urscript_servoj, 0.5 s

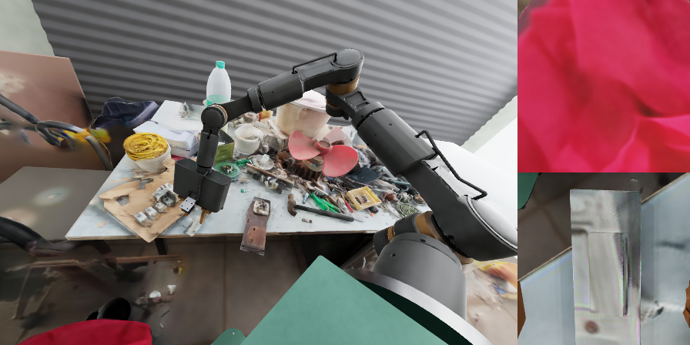R joints 31 71 142 84 -54 53 -69, 467 -166 70, -11 23 -97, 90 43 0, 42. L joints -84 -90 104 -102 18 46 -23, 470 418 -344, 58 0 -81, 4 -100 3, 72. Base. Head -42 45. Camera 178 -33 511, 49 -61 -63, -65 -73 21
servoj([0.5376, 1.2463, 2.4788, 1.4603, -0.9508, 0.9249, -1.2053]) # right
rq_move(108) # right
servoj([-1.4710, -1.5790, 1.8230, -1.7748, 0.3121, 0.7944, -0.3981]) # left
rq_move(0) # left
set_base([0.000, 0.000, 0.0000])
set_head([-0.7403, 0.7803])

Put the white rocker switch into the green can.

servoj([0.4941, 1.2517, 2.4587, 1.4523, -0.9721, 0.8845, -1.2180]) # right
rq_move(110) # right
set_base([0.000, 0.000, 0.0001])
set_head([-0.7385, 0.7784])
